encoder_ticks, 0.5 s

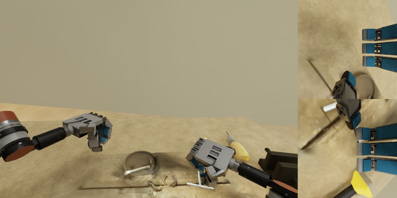R joints 141 -66 24 88 -8 -12 -139, 595 -231 15, 24 -17 -96, -95 -23 -20, 2, tips -97 -77 127, -81 -84 113, -57 -99 109, -32 -114 104. L joints -159 -58 -35 96 -29 -39 143, 635 214 129, 0 1 -100, 100 4 0, 30, tips -101 67 135, -96 110 132, -68 123 129, -40 134 121. Torso joints 514. Base. Camera 113 0 546, 94 0 -35, 0 -100 0
3647,1302,2316,3048,1955,1913,472,2,-97,-77,127,-81,-84,113,-57,-99,109,-32,-114,104,242,1390,1651,3140,1718,1599,3671,30,-101,67,135,-96,110,132,-68,123,129,-40,134,121,514,0,0,2048

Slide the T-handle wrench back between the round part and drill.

3684,1258,2307,2957,1972,1951,467,5,-97,-77,126,-81,-83,113,-56,-99,109,-31,-114,104,242,1390,1651,3140,1718,1599,3671,32,-100,67,134,-95,109,132,-68,123,129,-39,134,121,514,0,0,2048
